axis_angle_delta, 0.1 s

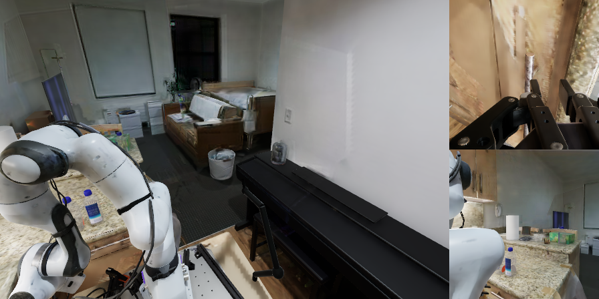R 293 283 -40, 83 -29 -48, 50 1 87, 27. Camera -576 45 757, 80 -43 -41, -47 -88 0

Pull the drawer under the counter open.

position: 0.1 0.8 -1.5; rotation: 0.69 -0.57 0.44 2.3; gripper: 2.7
